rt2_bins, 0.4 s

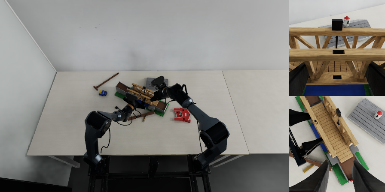R 366 -64 234, 48 29 -82, 54 -84 2, 32. L 419 55 106, 82 -42 -38, -46 -89 1, 77. Camera -170 17 1070, 53 0 -85, -1 -100 -1

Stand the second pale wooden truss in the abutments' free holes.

0 128 128 128 128 128 128 173 129 129 129 128 127 129 18
